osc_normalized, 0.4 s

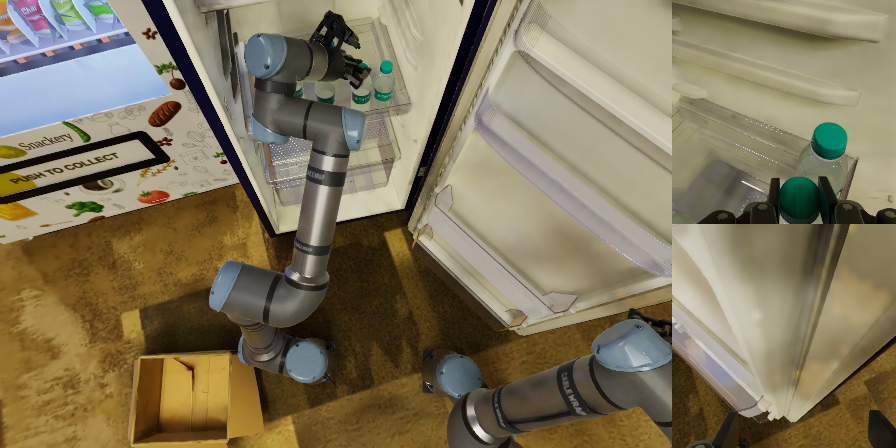R 142 -443 726, 49 -1 -87, -1 -100 0, 88. L 668 110 681, 48 -54 -69, -73 -68 3, 29. Camera 31 78 1490, 30 7 -95, 9 -100 -5

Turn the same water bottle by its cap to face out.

[0.000, 0.000, 0.000, 0.000, 0.000, 0.000, -1.00, 0.000, 0.001, -0.005, -0.001, -0.004, 0.009, 0.02]
